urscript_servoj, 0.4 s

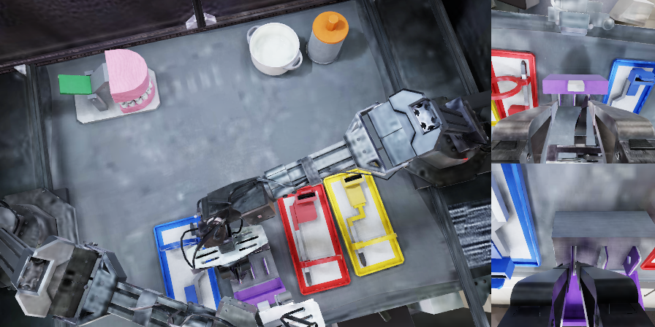R joints 7 41 -24 31 74 84, -179 46 57, -50 -4 -87, 9 -100 0, 3. L joints -30 44 -50 7 101 54, -240 6 142, 17 2 -99, -10 99 0, 35. Camera -159 20 887, 24 -5 -97, -23 -97 -1
servoj([0.1212, 0.7092, -0.4237, 0.5434, 1.2899, 1.4591]) # right
rq_move(245) # right
servoj([-0.5305, 0.7594, -0.8646, 0.1221, 1.7708, 0.9390]) # left
rq_move(112) # left

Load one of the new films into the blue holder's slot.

servoj([0.1239, 0.7022, -0.4458, 0.5351, 1.3140, 1.4781]) # right
rq_move(255) # right
rq_move(108) # left
